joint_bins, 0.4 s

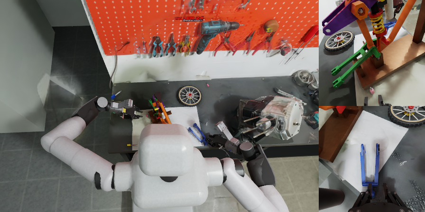R joints -69 39 41 -133 30 28 38, 244 -276 53, 52 46 -72, 59 -80 -9, 23. L joints -74 56 106 -81 -45 -20 -49, 422 128 46, 2 -80 -59, -98 10 -18, 23. Camera -117 42 1152, 47 -3 -88, -5 -100 1

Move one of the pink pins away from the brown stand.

130 126 127 128 126 129 130 85 149 119 114 157 91 128 100 87
